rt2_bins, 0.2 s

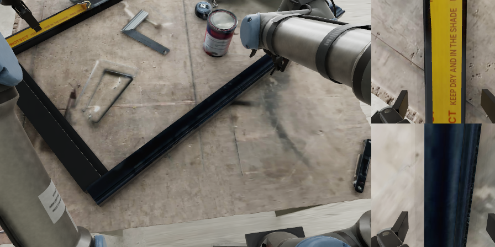R 595 -378 44, -2 4 -100, -82 -57 -1, 88. L 806 377 66, 15 -6 -99, -81 -57 -9, 87. Camera 79 -2 744, 41 -12 -90, -12 -99 7

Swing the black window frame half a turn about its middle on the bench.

0 138 113 148 145 141 129 0 107 122 151 129 124 128 1
